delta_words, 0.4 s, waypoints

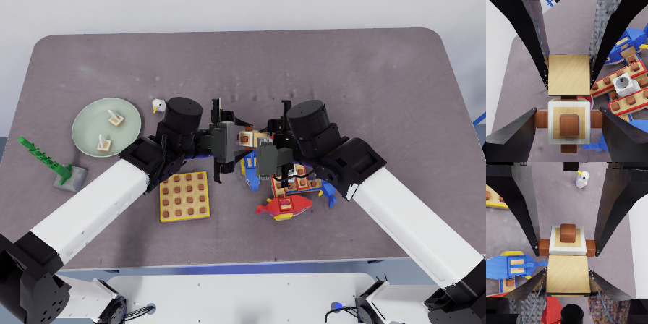R 49 629 332, -52 68 51, 0 -60 80, 31. L 14 642 342, 79 49 36, 0 60 -80, 53. Camera 866, 1 91 41, 100 -1 0

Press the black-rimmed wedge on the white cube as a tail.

R left 20 down 1 near 9 tipnear 1 ccw 4 tipleft 3 close 31 L right 21 up 20 near 20 tipaway 1 cw 7 tipright 4 close 41
